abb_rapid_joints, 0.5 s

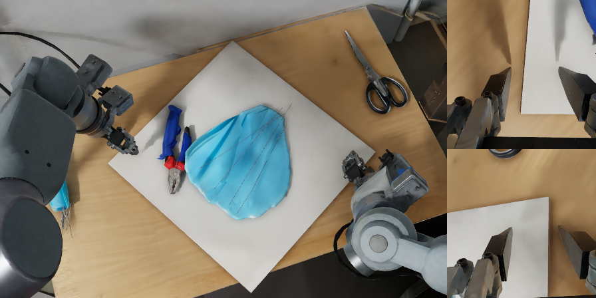R joints -37 33 -29 111 110 31 62, 497 -323 20, 64 -26 -72, -71 -56 -42, 47. L joints -28 -83 121 -34 -98 35 51, 650 110 22, -1 -27 -96, -77 -61 18, 47. Camera 166 46 1143, 35 -10 -93, -27 -96 0
T_ROB_R: MoveAbsJ [-37.3,32.6,-28.7,110.6,110.4,30.9,62.1], vmax, fine, tool0;
T_ROB_R: g_MoveTo 47.1;
T_ROB_L: MoveAbsJ [-27.9,-82.8,120.9,-34.2,-98.3,34.7,51.4], vmax, fine, tool0;
T_ROB_L: g_MoveTo 46.6;

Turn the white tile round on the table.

T_ROB_R: MoveAbsJ [-37.6,32.7,-28.2,110.5,110.2,30.9,62.0], vmax, fine, tool0;
T_ROB_R: g_MoveTo 46.2;
T_ROB_L: MoveAbsJ [-27.8,-82.7,121.0,-34.2,-98.3,34.7,51.0], vmax, fine, tool0;
T_ROB_L: g_MoveTo 45.9;
